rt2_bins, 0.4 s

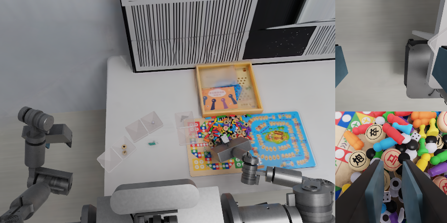R 392 -290 32, 55 17 -82, 30 -95 0, 15. L 396 405 190, 3 -1 -100, -4 -100 0, 82. Camera -49 -23 1255, 46 -2 -89, -9 -100 -2

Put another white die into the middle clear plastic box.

0 126 131 128 128 128 128 205 128 128 128 128 128 128 0
